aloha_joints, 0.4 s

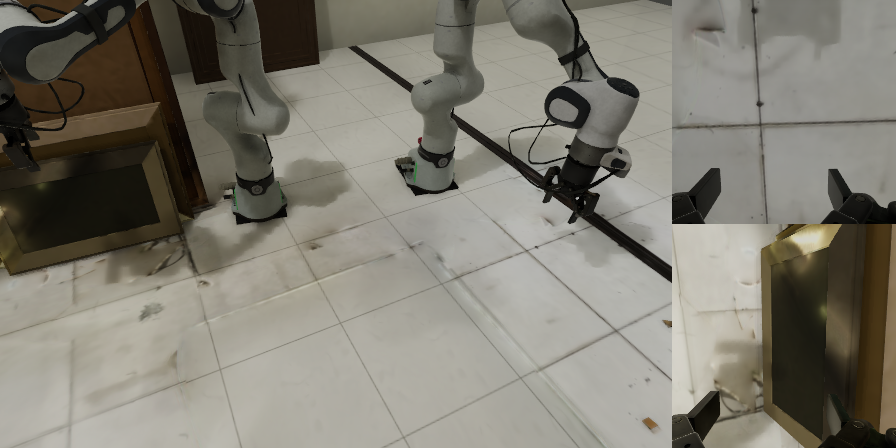R joints -31 -6 -29 -108 -20 94 26, 169 -789 392, -34 -4 -94, -93 -12 34, 87. L joints 17 -7 2 -142 -3 134 -77, 431 459 181, 0 -3 -100, 99 15 0, 87. Camera 1116 -327 899, -73 18 -66, 24 97 0
[0.302, -0.117, 0.036, -2.476, -0.054, 2.346, -1.344, 0.99, -0.546, -0.098, -0.504, -1.883, -0.357, 1.635, 0.460, 0.99]

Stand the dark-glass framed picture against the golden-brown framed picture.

done
